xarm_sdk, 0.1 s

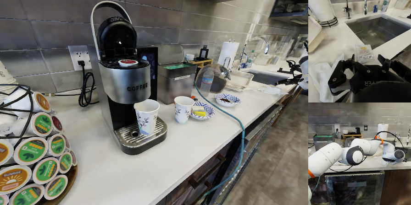R 554 -759 45, 71 -40 -58, -50 -87 0, 88. Camera 333 618 379, 72 -49 -50, -55 -84 3
arm.set_servo_cartesian([554.1, -759.5, 44.5, -179.7, -54.4, -30.0])
arm.set_gripper_position(850)

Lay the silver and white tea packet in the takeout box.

arm.set_servo_cartesian([562.1, -770.2, 54.9, -179.5, -57.9, -29.6])
